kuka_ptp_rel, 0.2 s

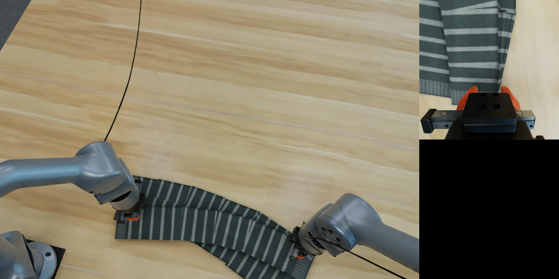R joints 52 104 -55 41 0 -24, 169 -196 36, 0 1 -100, 97 -24 0, 37. L joints -48 103 -54 41 1 30, 175 210 32, 0 0 -100, 98 19 0, 38. Camera 28 -7 918, 38 8 -92, 20 -98 0

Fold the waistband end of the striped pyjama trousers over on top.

R: PTP_REL {A1 -0.33, A2 0.41, A3 0.37, A4 -0.76, A5 0.00, A6 -0.33}
R: GRIP(37.0)
L: PTP_REL {A1 0.35, A2 0.33, A3 0.45, A4 -0.75, A5 0.00, A6 0.33}
L: GRIP(37.1)
